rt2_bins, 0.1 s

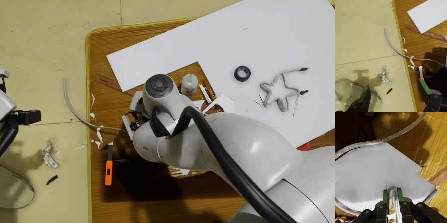R 380 -31 99, 0 0 -100, 90 45 0, 20. L 345 328 381, 44 1 -90, -1 -100 -1, 88. Camera 80 -37 1098, 34 -2 -94, -5 -100 0

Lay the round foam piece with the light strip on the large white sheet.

0 132 126 140 128 128 128 255 128 128 128 128 128 128 0
